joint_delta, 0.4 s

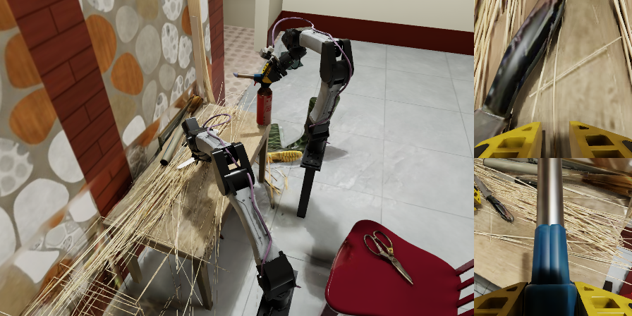R joints -52 79 71 -68 -50 -70, 262 -460 641, 69 36 -62, 43 -90 -5, 30. L joints -44 151 130 -41 24 35, 388 -142 435, 3 -59 -81, -100 -8 2, 18. Camera -30 757 1324, 24 -70 -67, -95 -32 0

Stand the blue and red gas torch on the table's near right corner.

R502498446584494521470 L502516482524509508499
